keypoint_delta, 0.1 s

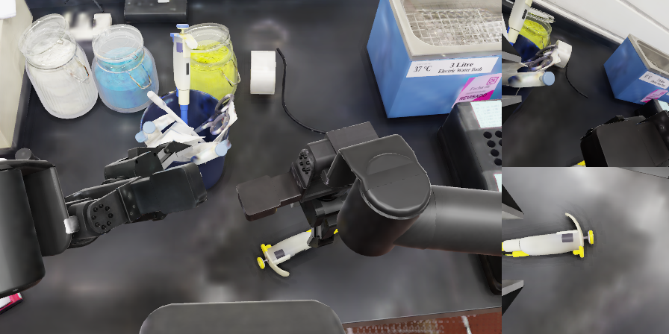R 104 772 367, -8 100 4, -34 -6 94, 62. L -80 648 391, 48 55 68, 31 61 -73, 34. Camera 864, 2 86 52, 100 -2 0

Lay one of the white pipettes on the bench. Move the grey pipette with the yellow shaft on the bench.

R489501500511499504507503493 L498499502497498504500503497
